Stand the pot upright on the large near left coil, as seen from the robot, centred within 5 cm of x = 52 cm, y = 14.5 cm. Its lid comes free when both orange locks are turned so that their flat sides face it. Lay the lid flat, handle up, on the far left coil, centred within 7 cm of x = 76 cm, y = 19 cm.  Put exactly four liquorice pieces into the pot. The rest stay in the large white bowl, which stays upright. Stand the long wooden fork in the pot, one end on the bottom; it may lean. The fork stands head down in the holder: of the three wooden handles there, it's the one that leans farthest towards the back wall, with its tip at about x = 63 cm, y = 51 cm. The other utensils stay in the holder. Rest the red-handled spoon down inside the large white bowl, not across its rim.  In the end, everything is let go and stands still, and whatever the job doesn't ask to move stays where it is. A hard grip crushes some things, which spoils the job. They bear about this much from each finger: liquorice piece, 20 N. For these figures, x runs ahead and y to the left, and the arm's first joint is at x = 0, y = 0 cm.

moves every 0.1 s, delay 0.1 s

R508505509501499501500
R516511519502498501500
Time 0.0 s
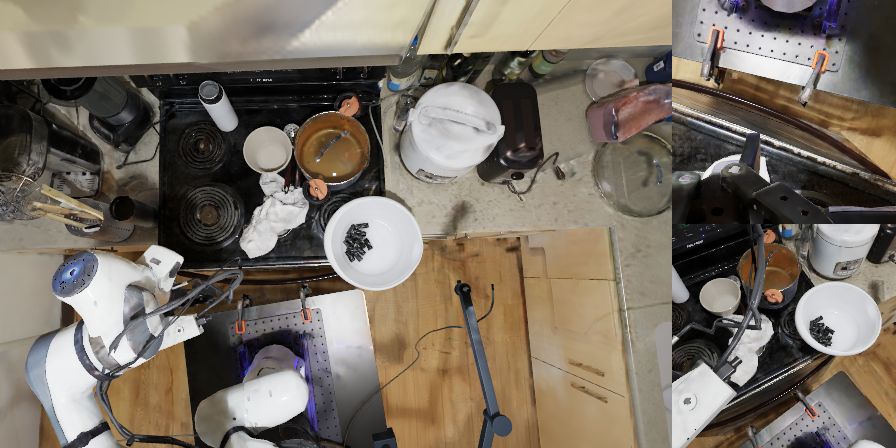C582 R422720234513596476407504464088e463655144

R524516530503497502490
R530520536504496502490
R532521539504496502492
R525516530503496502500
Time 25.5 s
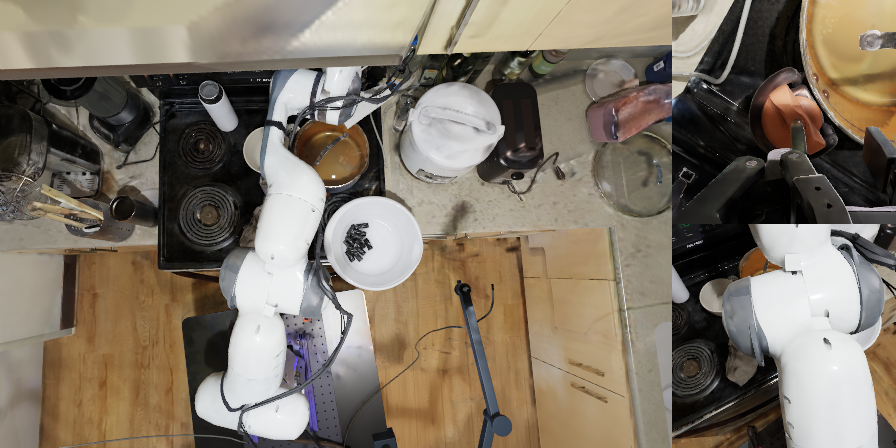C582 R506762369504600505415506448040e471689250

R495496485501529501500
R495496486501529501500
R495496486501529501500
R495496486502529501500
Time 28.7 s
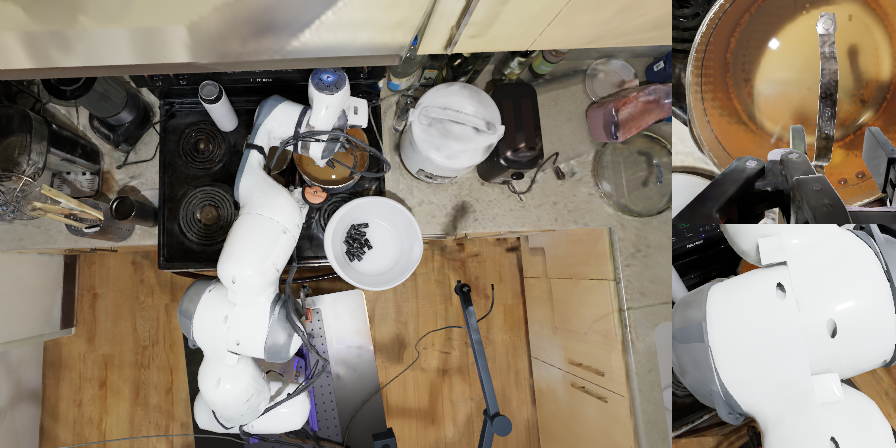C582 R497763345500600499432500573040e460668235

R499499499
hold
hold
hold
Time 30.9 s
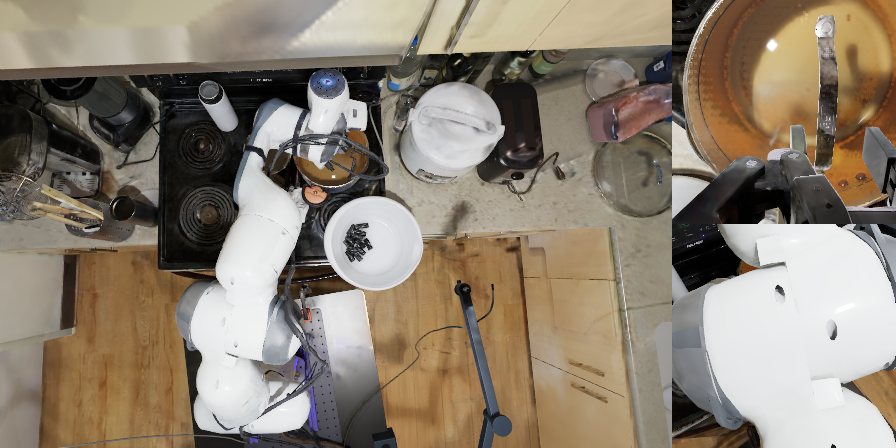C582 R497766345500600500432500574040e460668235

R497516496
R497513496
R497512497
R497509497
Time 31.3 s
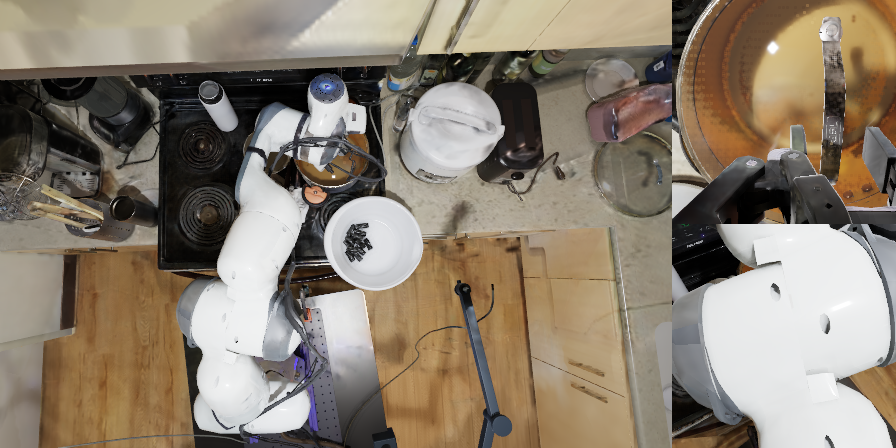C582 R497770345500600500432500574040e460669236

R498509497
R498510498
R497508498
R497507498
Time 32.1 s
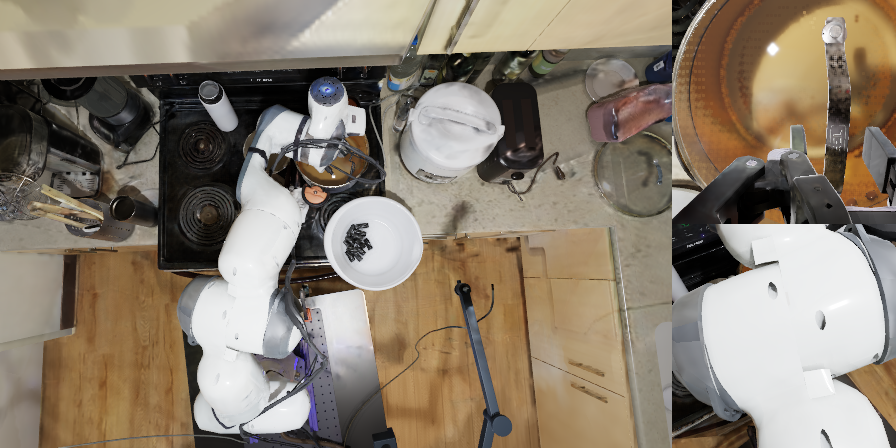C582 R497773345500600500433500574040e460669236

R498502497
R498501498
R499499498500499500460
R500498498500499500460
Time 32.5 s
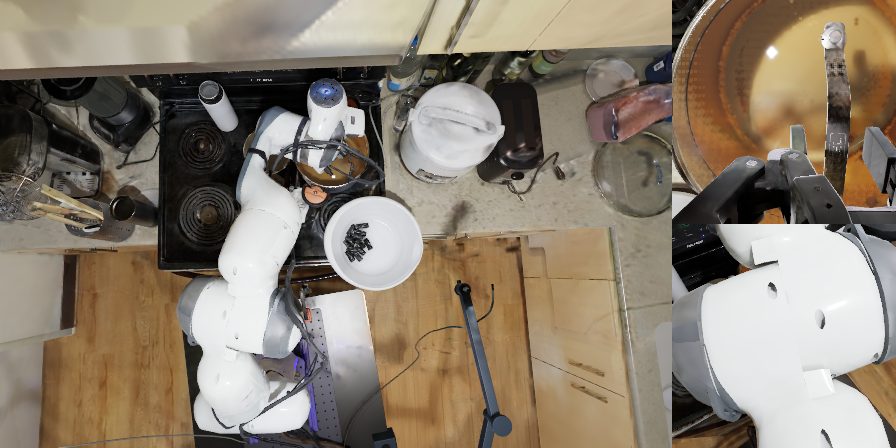C582 R496774344500600500432500574037e459669236

R500497498500499500463
R501497498500499500473
R501498498500499500484
R500498499500500500487
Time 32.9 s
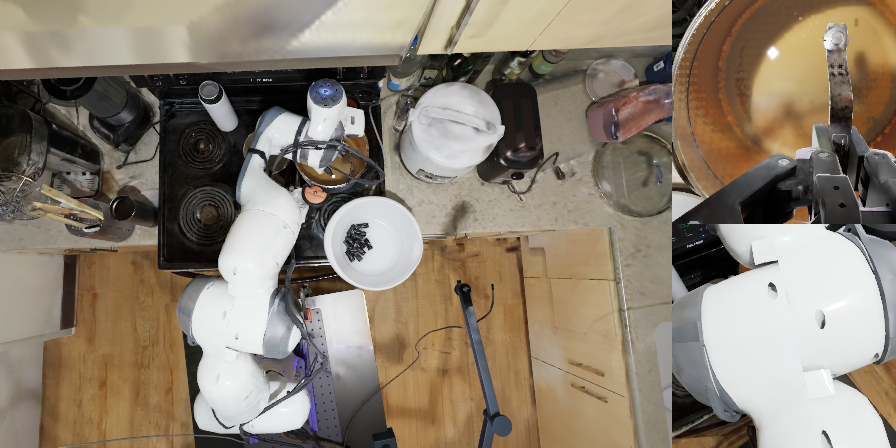C582 R496774344500600500432500573013e459669236

R500498499500500500487
R500498499499500500487
R500498499
R500498499
R500498499
R500498499
R500498499
R500498499
R500498499
R500498499
R500498499
R501498499
R501498501
R503498503
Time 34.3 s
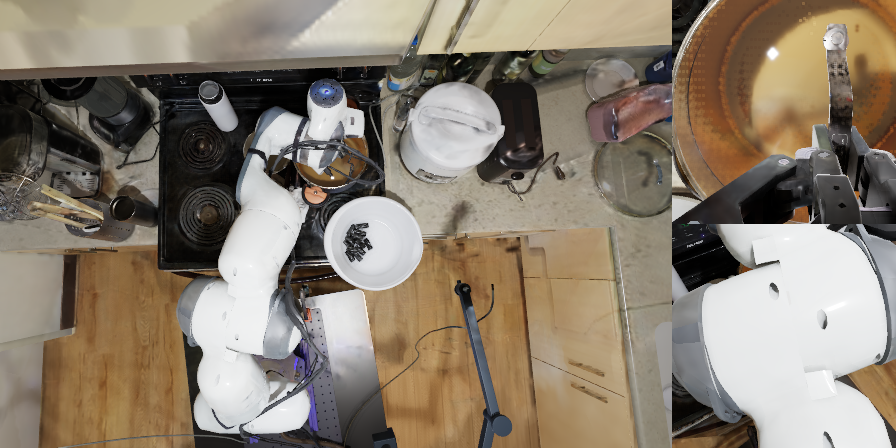C582 R495774343499600498432501573013e460669236

R503498503
R502498503
R502498503
R501484503
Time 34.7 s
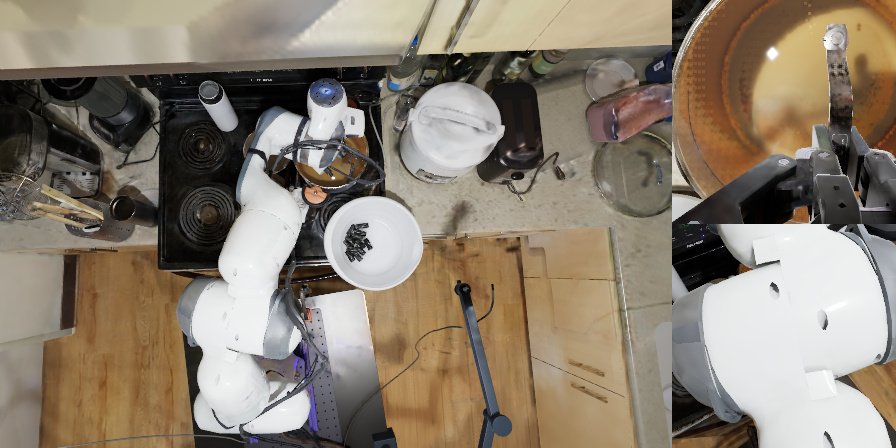C582 R496773343500600499432501573013e460669236

R501470502
R499454501
R498444499
R485444496501499500490
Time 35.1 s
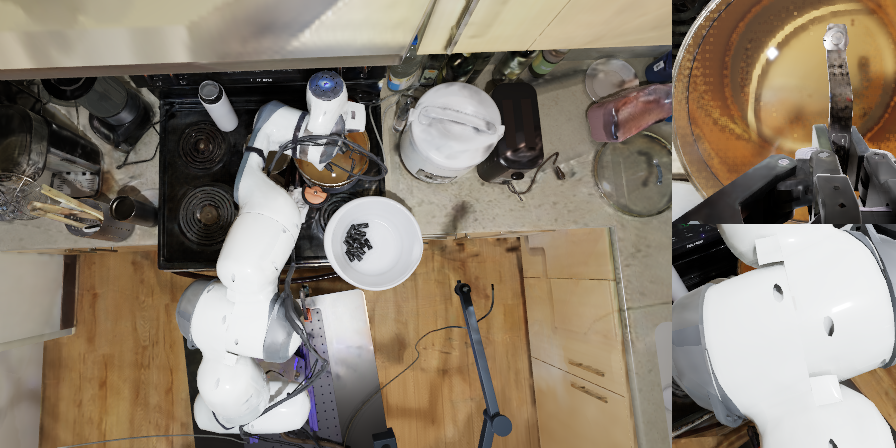C582 R496763344500600499431501572013e460667234

R472449493501497500490
R459469491500496500490
R449486490499495500490
R446500489499495500490
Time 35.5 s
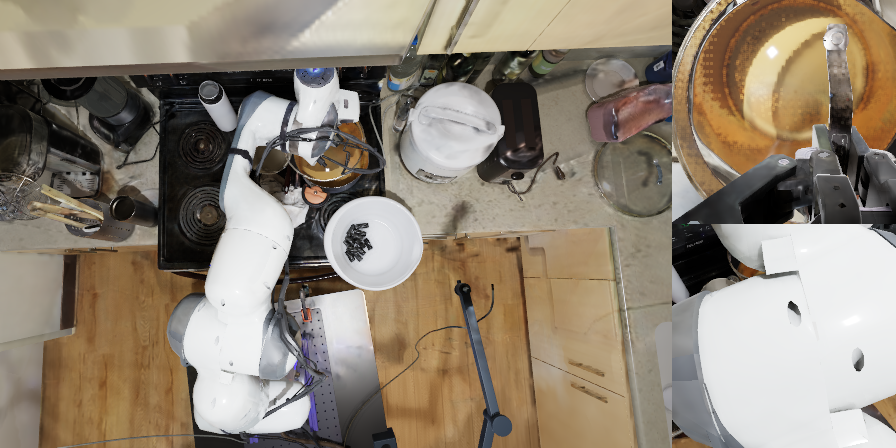C582 R487748343500600500427500569013e458663229

R460506489499496499490
R462508487500496499490
R462506487501496500490
R456505487502496500490
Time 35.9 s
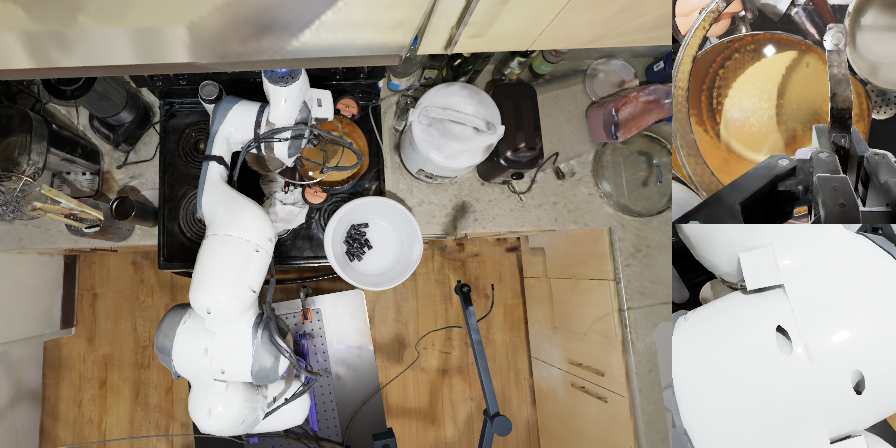C582 R475749341500600498423501564013e455660226

R464504491502497500490
R462504491503497499490
R461505491503496499490
R456506490503495500490
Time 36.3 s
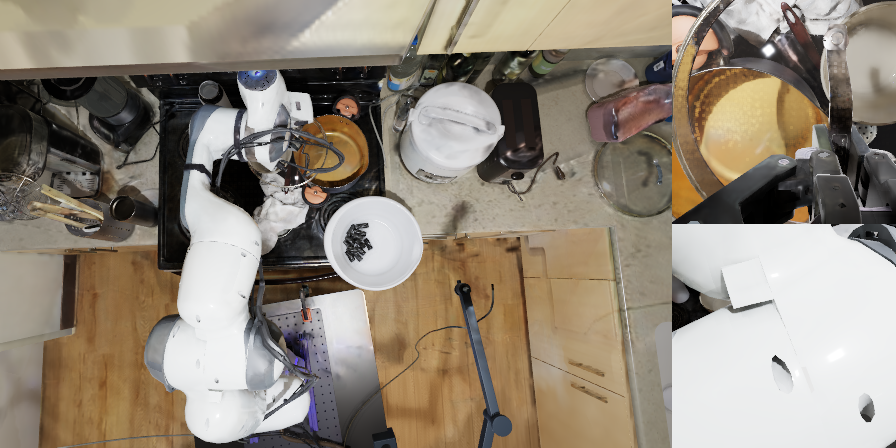C582 R463750338500600497420502560013e452659223

R464505492503496500490
R462505492503496500490
R461505492503496500490
R456506491503496500490
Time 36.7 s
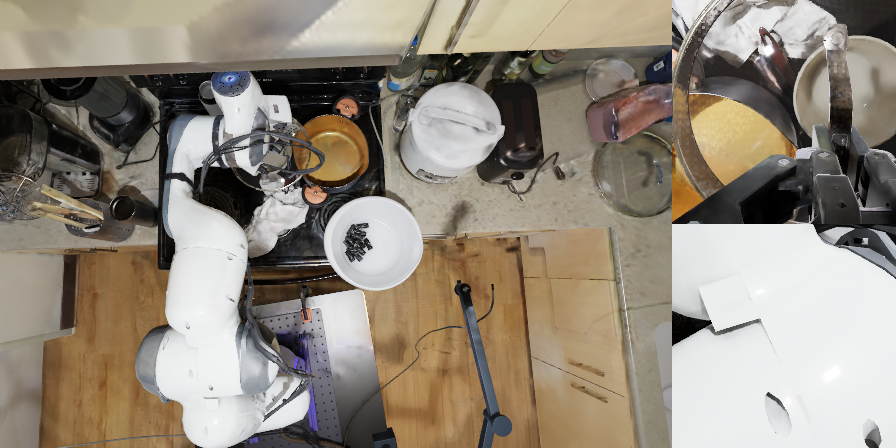C582 R452750336500600497417501555013e450657221

R464505492503497500490
R463505492503497500490
R461505492503496500490
R456505491503495500490
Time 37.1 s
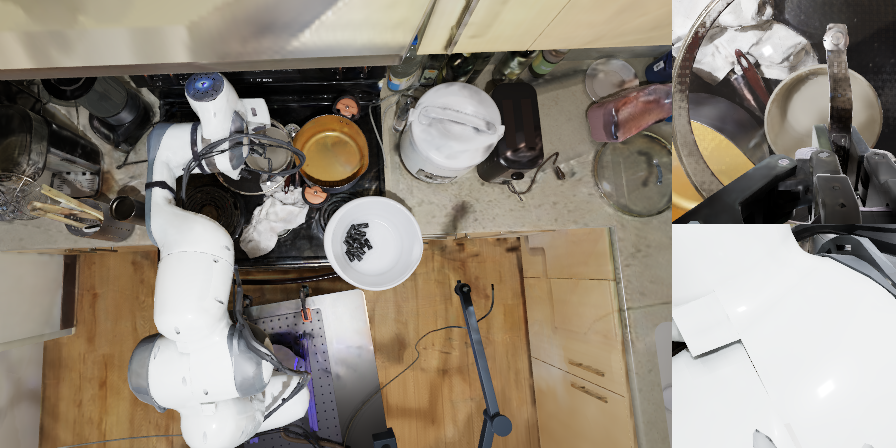C582 R440750334500600497414501550013e448656219

R464505493503497500490
R463506493503497500490
R461507493503496500490
R457507493503495500490
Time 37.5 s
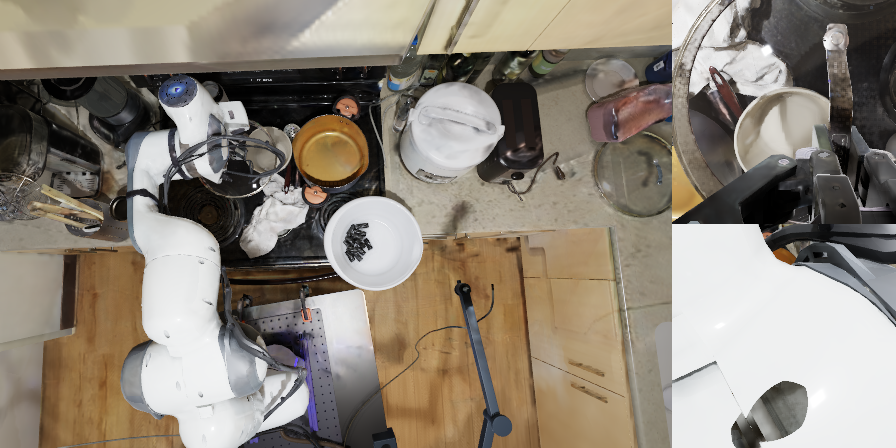C582 R428751332500600497411501545013e446656218

R465507494503497500490
R463509497503497500490
R461512500502496500490
R456515502502496500490
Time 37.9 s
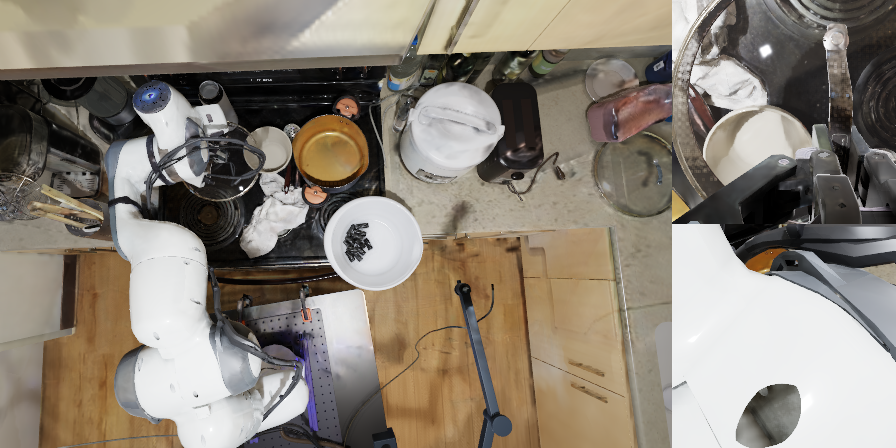C582 R417752330500600498408501540013e443656218

R464515504502497500490
R463519510502497500490
R462522516503497500490
R458525520503496500490
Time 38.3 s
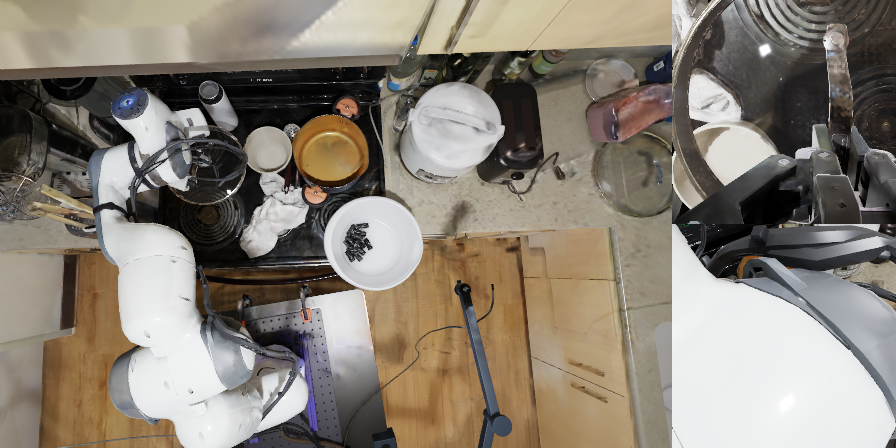C582 R406754328501600498407501535013e440658219

R465522519502497500490
R464525522502497500490
R464528526502497501490
R461531529502497501490
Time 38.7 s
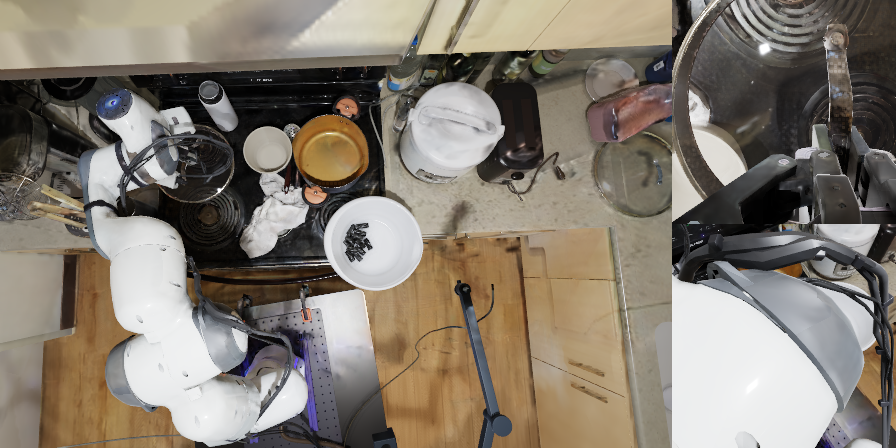C582 R397760331501600498405501531013e436661224

R468527526502498500490
R467530528502498500490
R467532530502497500490
R464534533502497500490
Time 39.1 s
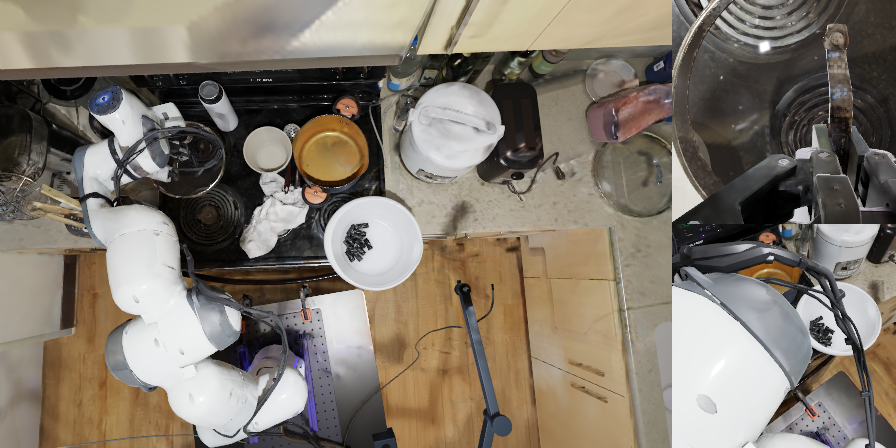C582 R389766336500600498404501527013e432668231

R470530528502498500490
R470532528502497500490
R469534529502497500490
R466537531502497500490
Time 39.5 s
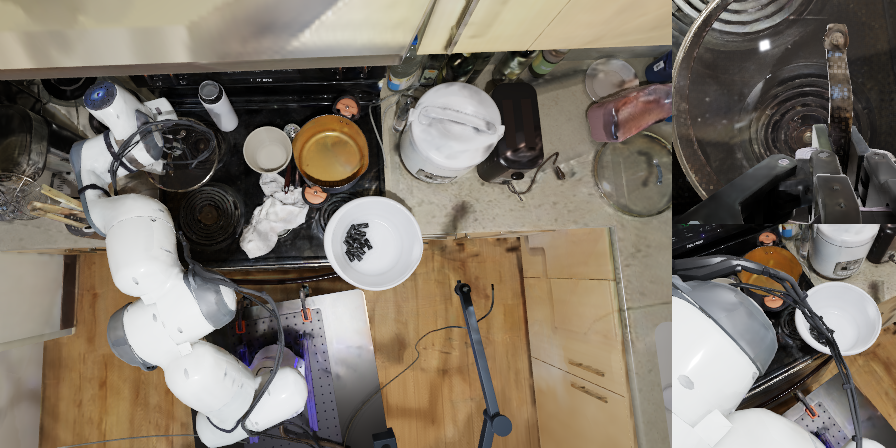C582 R382773343500600498403501525013e428676237

R472531526501497500490
R475537525
R479541525500497500490
R481543524
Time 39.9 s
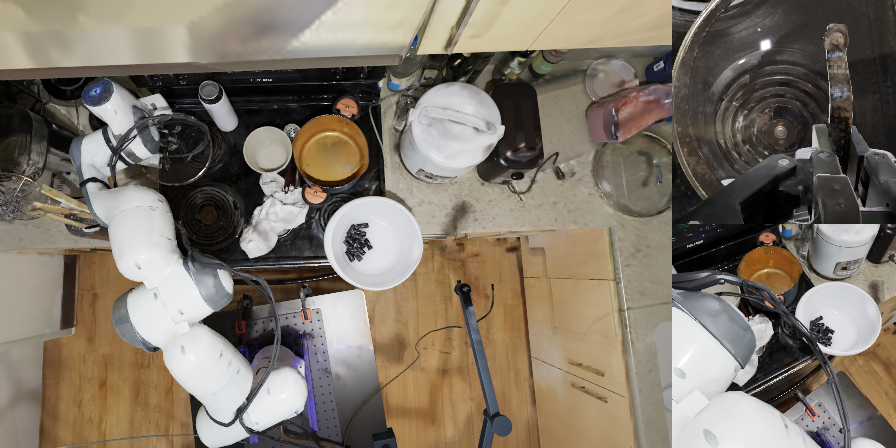C582 R375781349500600499403500523013e425686243

R484539521
R487536517
R490532513
R492528511
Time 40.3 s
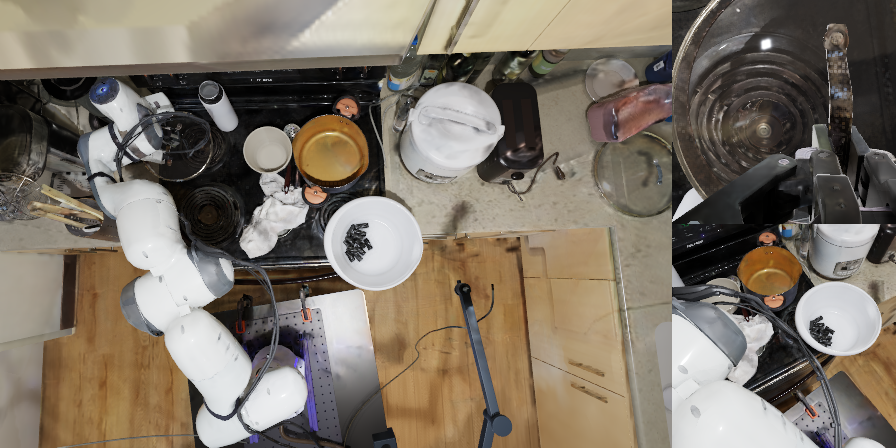C582 R373791354499600499403500523013e422695248

R493525509
R495522507
R496521506
R496517504
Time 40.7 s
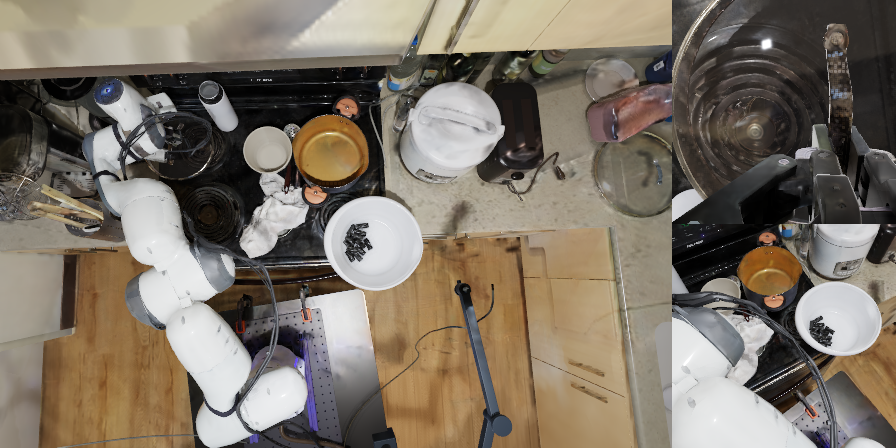C582 R372795356499600499403500522013e421700250

R496517503
R496517502
R497518501
R497517501
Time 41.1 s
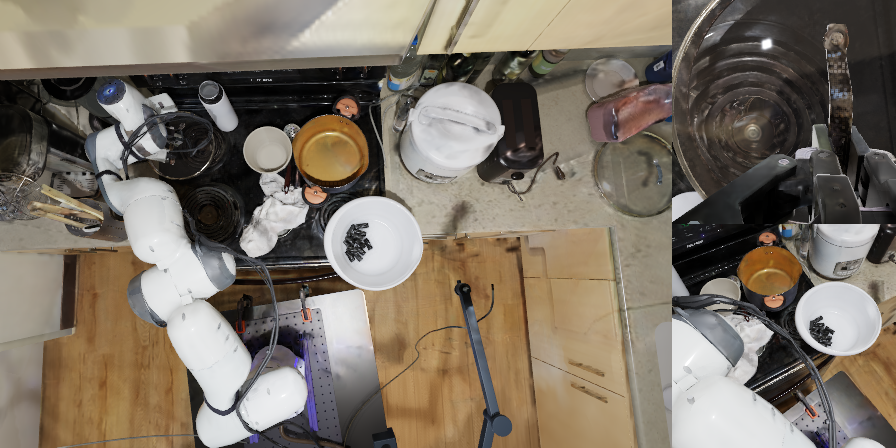C582 R372797356499600499403500522013e421702250

R497515501
R496513501
R496511502
R496510502
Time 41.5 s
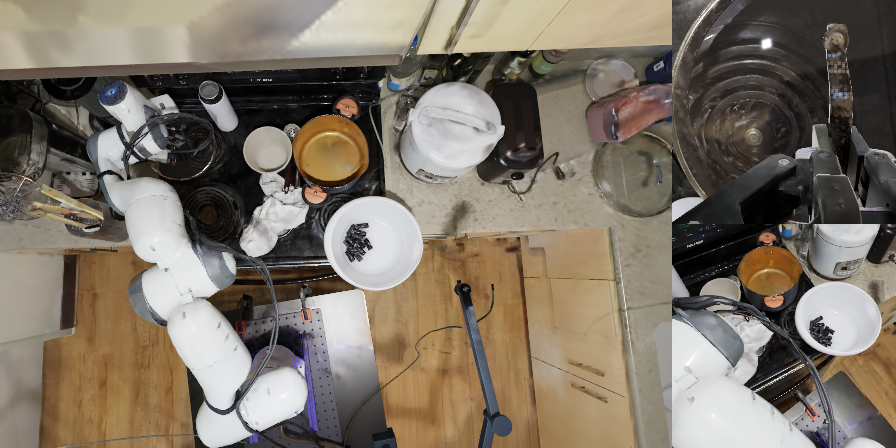C582 R372799356500600499403500522013e421703251

R496510501
R496511501
R496510501
R496507501
R496503501
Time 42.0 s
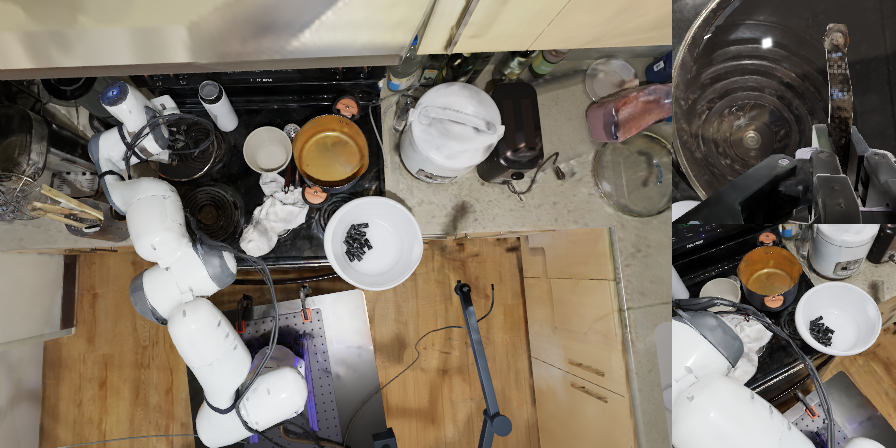C582 R372801356500600498402500521013e421704251

R497500501
R499498501
hold
hold
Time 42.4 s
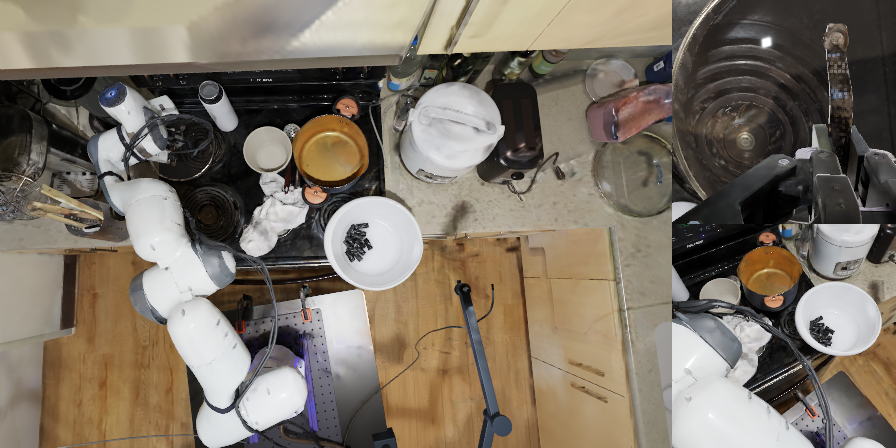C582 R371801356500600499402500521013e420705251

hold
hold
hold
hold
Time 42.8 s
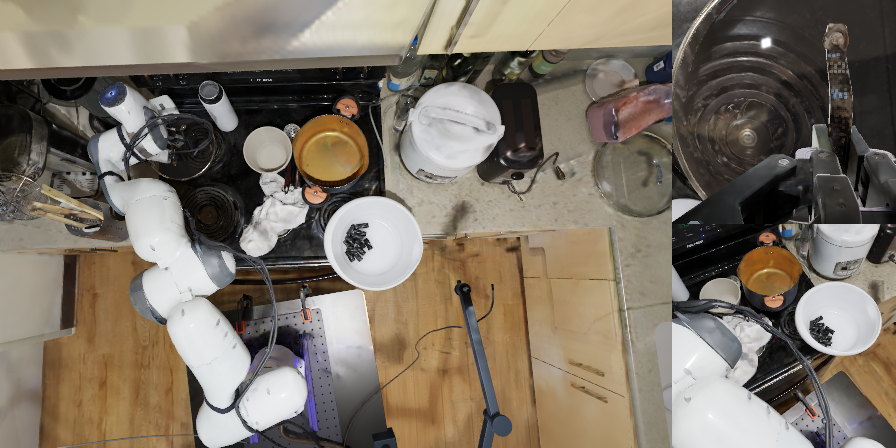C582 R372801357500600500402500521013e420705251

hold
hold
hold
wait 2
R501500499500500499527
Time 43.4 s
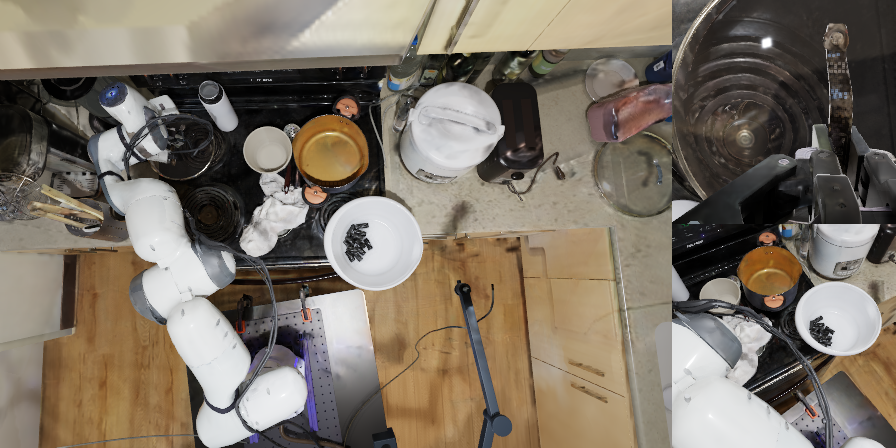C582 R371801357500600499402500521013e420705251

R501500499500500499527
R501500499500500500526
R501502498500500500517
R502505497499500499507
